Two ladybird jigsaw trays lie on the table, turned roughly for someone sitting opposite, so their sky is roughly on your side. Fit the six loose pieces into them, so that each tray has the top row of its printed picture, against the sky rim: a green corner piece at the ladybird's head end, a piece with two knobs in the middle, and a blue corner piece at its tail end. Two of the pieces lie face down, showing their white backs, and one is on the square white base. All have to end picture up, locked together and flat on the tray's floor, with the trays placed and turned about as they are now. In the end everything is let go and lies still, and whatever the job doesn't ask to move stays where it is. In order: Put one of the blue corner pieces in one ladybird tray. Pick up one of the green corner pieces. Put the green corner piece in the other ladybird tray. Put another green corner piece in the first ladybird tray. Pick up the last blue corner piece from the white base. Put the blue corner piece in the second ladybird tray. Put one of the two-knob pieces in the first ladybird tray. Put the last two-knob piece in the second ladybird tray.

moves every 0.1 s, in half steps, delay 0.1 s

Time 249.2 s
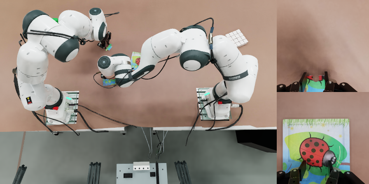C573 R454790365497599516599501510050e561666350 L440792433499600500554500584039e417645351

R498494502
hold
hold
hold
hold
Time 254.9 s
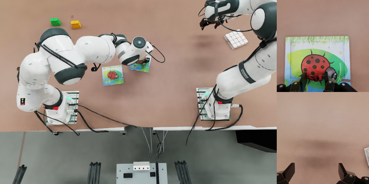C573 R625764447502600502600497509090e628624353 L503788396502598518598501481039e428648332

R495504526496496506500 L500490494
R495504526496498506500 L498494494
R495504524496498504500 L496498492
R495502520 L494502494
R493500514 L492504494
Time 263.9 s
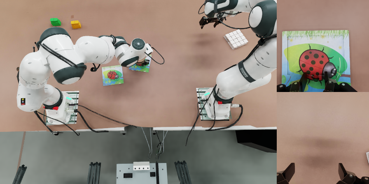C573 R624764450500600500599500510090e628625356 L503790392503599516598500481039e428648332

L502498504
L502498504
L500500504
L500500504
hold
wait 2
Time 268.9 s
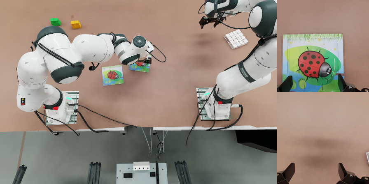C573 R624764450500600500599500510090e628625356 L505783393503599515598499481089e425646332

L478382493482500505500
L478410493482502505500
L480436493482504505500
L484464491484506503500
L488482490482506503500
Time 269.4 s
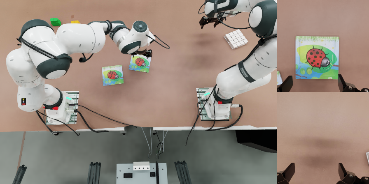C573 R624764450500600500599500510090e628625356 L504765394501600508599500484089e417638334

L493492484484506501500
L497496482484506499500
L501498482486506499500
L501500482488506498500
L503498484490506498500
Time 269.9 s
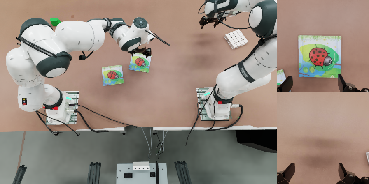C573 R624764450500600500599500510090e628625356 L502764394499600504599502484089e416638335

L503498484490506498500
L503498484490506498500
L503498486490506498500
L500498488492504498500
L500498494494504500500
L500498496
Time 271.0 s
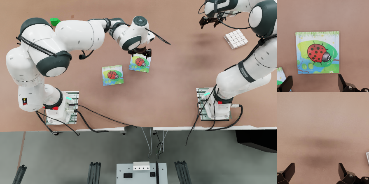C573 R624764450500600500599500510090e628625356 L503764392500600500598500481089e416638336

hold
hold
hold
hold
hold
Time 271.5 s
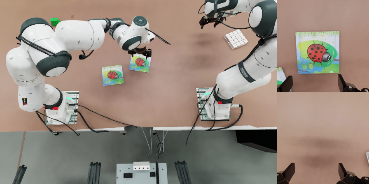C573 R624764450500600500599500510090e628625356 L503764392500600500598500481089e416638336

hold
hold
hold
hold
hold
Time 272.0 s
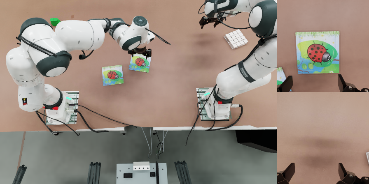C573 R624764450500600500599500510090e628625356 L503764392500600500598500481089e416638336

done
